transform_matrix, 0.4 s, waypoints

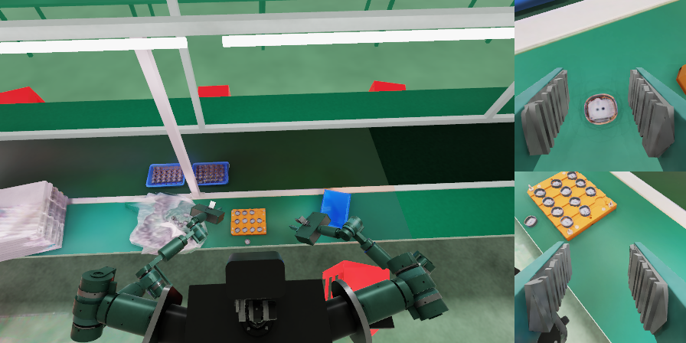R 416 -199 175, 49 54 -69, 74 -67 0, 39. L 586 198 44, 62 -26 -74, -38 -92 0, 40. Camera -137 1 1440, 56 -2 -82, -5 -100 -1
right matrix: 0.459 0.743 0.488 0.416 0.512 -0.670 0.538 -0.199 0.727 0.003 -0.687 0.175; gripper: 0.039
left matrix: 0.683 -0.385 0.621 0.586 -0.283 -0.923 -0.260 0.198 0.673 0.002 -0.739 0.044; gripper: 0.040

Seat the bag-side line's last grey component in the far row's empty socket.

right matrix: 0.459 0.742 0.489 0.416 0.511 -0.671 0.538 -0.199 0.727 0.003 -0.687 0.175; gripper: 0.037
left matrix: 0.684 -0.383 0.622 0.588 -0.282 -0.924 -0.259 0.197 0.673 0.001 -0.739 0.025
